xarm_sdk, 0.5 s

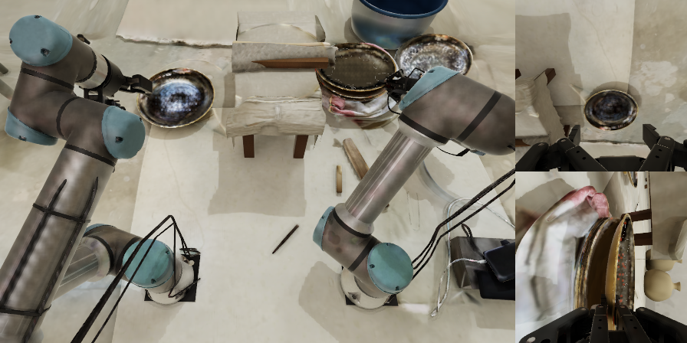R 739 -453 118, 68 58 -46, 36 28 89, 10. L 374 358 424, 50 -2 -87, 0 100 -3, 88. Camera -175 19 986, 50 2 -87, 2 -100 -1
right.set_servo_cartesian([738.5, -452.6, 118.4, 117.2, -1.2, 130.0])
right.set_gripper_position(101)
left.set_servo_cartesian([373.7, 357.8, 424.0, -178.3, 30.0, -179.1])
left.set_gripper_position(850)

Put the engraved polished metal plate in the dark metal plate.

right.set_servo_cartesian([738.5, -451.6, 113.1, 119.7, -1.4, 129.9])
right.set_gripper_position(270)
